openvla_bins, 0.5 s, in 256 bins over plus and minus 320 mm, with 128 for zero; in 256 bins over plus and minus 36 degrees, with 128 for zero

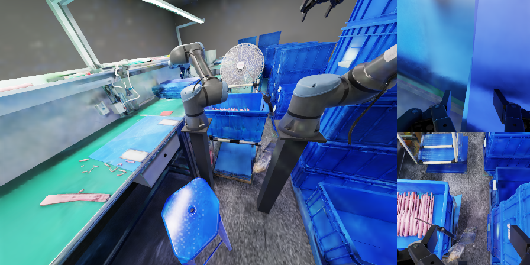R 581 -575 564, 26 41 87, 95 7 -31, 88. L -209 -725 1442, -15 39 91, -21 88 -42, 55. Camera 382, -15 -80 -58

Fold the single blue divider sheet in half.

128 128 128 128 128 128 255 128 127 128 128 128 128 255
